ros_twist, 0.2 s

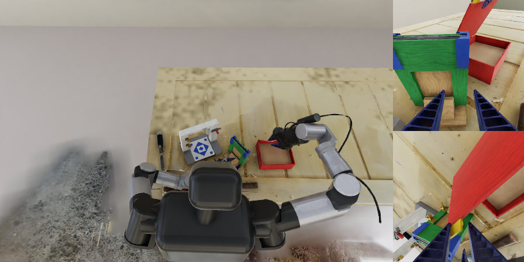R 433 -355 210, 35 28 -89, -67 -60 -45, 27. L 358 -181 117, 61 -76 -21, -78 -62 -2, 43. Camera -134 11 1269, 51 3 -86, 2 -100 -2

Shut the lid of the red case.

right_twist: {linear: {x: -0.167, y: 0.006, z: -0.152}, angular: {x: 0.18, y: -0.16, z: 0.97}}
right_gripper: {position: 0.035}
left_twist: {linear: {x: 0.000, y: 0.000, z: 0.000}, angular: {x: 0.00, y: 0.00, z: 0.00}}
left_gripper: {position: 0.044}
